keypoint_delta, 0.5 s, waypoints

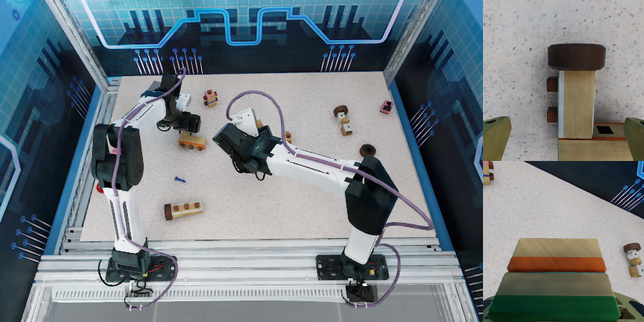R 35 739 514, 18 53 83, 91 -42 8, 31. L -226 871 642, 7 93 35, 98 0 -19, 86. Camera 933, -2 87 49, 100 2 0

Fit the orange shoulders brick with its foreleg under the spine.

R501501500513494499488506497 L503527510506501495497502499
